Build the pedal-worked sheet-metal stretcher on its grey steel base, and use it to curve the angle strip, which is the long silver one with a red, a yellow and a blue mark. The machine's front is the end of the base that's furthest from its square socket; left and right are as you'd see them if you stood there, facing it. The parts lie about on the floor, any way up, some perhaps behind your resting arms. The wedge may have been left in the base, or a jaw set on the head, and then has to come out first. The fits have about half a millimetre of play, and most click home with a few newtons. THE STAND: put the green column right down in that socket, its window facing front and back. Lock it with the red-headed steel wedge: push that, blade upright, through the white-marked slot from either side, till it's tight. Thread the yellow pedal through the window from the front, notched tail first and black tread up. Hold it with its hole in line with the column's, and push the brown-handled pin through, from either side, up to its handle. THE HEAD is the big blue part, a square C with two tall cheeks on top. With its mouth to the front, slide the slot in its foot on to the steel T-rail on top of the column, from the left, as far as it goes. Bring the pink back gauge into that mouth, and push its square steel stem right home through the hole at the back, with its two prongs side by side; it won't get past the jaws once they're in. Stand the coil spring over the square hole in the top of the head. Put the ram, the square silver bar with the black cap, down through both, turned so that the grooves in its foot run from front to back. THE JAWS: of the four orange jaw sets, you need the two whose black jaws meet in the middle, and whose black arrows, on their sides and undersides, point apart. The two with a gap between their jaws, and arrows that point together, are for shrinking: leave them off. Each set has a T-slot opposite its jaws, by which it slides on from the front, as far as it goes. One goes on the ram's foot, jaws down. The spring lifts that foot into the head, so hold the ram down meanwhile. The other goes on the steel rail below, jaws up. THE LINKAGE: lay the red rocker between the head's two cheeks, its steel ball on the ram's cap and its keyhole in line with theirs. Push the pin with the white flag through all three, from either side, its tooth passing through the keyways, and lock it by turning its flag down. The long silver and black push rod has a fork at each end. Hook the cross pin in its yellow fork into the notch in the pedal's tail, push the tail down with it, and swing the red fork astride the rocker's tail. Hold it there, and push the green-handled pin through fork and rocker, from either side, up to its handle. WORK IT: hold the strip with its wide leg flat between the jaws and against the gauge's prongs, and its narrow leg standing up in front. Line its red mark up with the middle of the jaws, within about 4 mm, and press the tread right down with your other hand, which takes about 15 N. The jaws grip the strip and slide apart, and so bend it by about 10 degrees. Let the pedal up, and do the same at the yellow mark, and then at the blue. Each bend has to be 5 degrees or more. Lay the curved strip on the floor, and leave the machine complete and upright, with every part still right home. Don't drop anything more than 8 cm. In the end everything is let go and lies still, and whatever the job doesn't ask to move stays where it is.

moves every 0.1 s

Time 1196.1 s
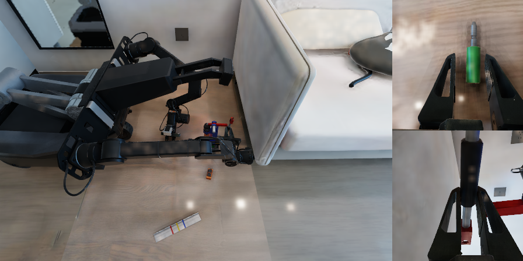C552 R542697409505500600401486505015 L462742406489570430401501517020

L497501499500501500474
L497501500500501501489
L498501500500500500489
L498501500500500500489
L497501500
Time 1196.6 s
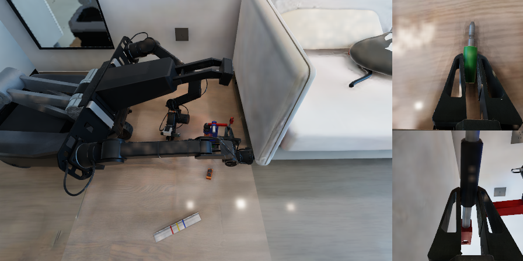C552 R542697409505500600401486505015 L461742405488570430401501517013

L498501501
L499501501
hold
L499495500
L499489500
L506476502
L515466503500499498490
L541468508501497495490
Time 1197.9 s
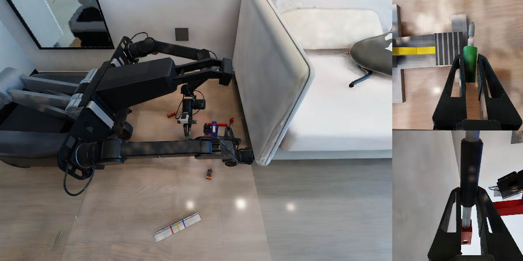C552 R542697409505500600401486505015 L491724417499576435402512514013

L560470535505497491490
L558468536505496490490
L557465527500496487490
L555464519496497484490
L556463505491498478490
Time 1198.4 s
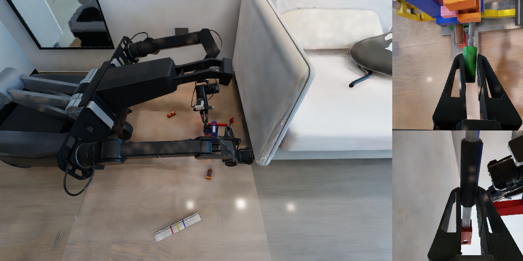C552 R542697409505500600401486505015 L517709428518574435406532510013

L558461496487498474490
L553459493486499472490
L550457495487499470490
L536467493491498478490
L522479490495498487490
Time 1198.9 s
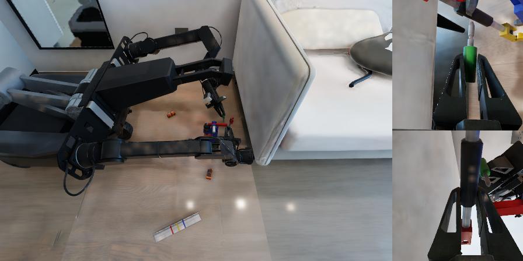C552 R542697409505500600401486505015 L538693424544547423427568499013

L510489489498499494490
L503495490
L501498495
L502498498
L503498500
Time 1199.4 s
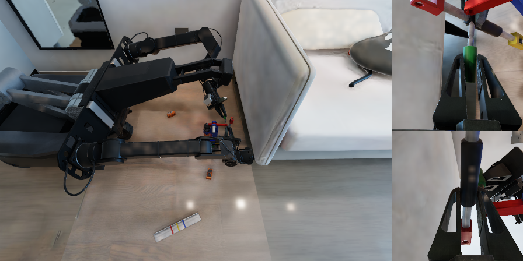C552 R542697409505500600401486505015 L539691421545544423429570498013

L502497500
L502498500
L502498500
L502498500
L501498500
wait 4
R500501500
R501502500
R501503500
R500505500
R499506499
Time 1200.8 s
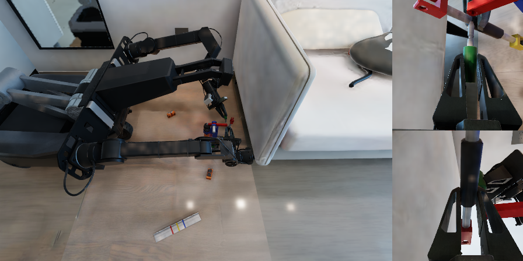C552 R543698409506500600401487506015 L539691420546544423429570498013

R499506499
R499505499
R499505500
R499505499
R499506499
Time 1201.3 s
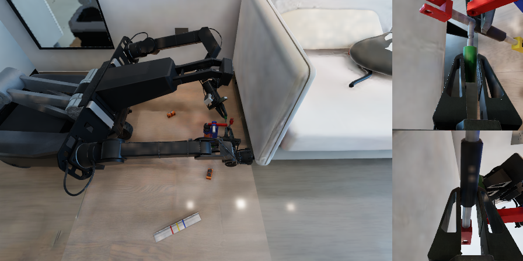C552 R543699410505500600401487505015 L539691420546544423429570498013

R499507498
R499507498
R499506498
R499506498499501501490
R499507498
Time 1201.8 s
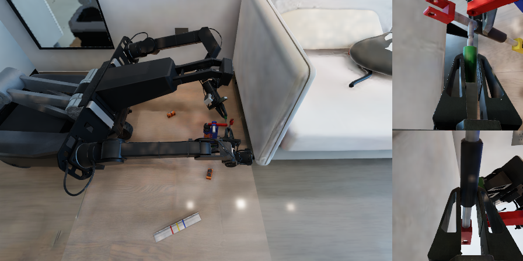C552 R543700410506499600401487506015 L539691420546544423429570498013

R498508498
R498508498
R498508498
R498507499
R499507498
